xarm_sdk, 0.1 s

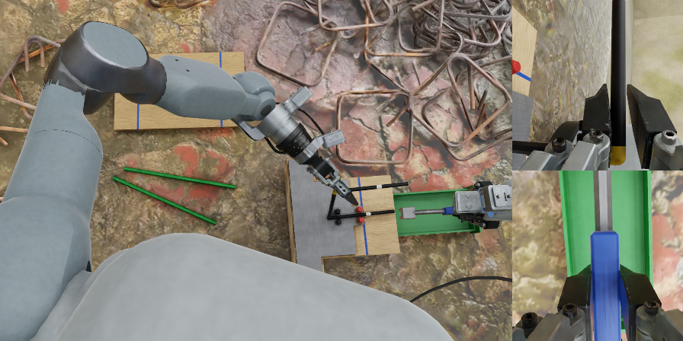R 340 -353 155, -6 17 -98, 94 35 0, 16. L 281 -129 213, -43 -88 -20, -21 -12 97, 14. Camera 108 20 1174, 18 6 -98, 31 -95 0
right.set_servo_cartesian([339.5, -352.5, 154.5, 179.8, -10.5, 110.7])
right.set_gripper_position(134)
left.set_servo_cartesian([281.0, -129.3, 213.0, 101.6, -7.8, -27.6])
left.set_gripper_position(118)

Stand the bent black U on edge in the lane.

right.set_servo_cartesian([334.6, -321.6, 136.9, 180.0, -10.3, 111.7])
right.set_gripper_position(0)
left.set_servo_cartesian([272.0, -133.8, 222.4, 110.2, -15.7, -30.4])
left.set_gripper_position(115)
